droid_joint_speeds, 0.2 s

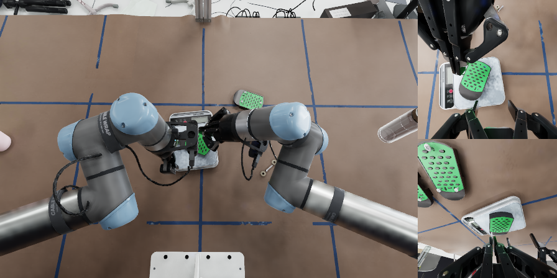R joints 30 -57 84 -34 105 192, 462 -10 100, 23 61 -76, -94 35 0, 6. L joints -28 -127 -95 -100 -110 16, 394 71 67, 1 -15 -99, -100 -1 -1, 71. Camera 192 -21 786, 33 -1 -94, 0 -100 1

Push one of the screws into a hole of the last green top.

[-0.01, 0.03, -0.07, 0.05, -0.01, 0.00, 1.00, 0.26, 0.72, -0.39, -0.70, 0.50, -1.16, 0.19]
